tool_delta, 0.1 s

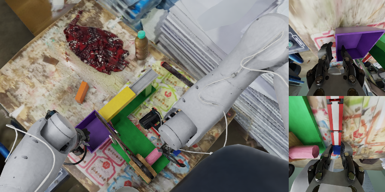R 92 983 155, -3 100 -2, 76 4 65, 24. L -207 956 162, 10 99 10, 71 -14 69, 23. Camera 998, 0 95 32, 100 0 0

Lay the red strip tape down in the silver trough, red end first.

R499506471500500499476 L499500467500500500501
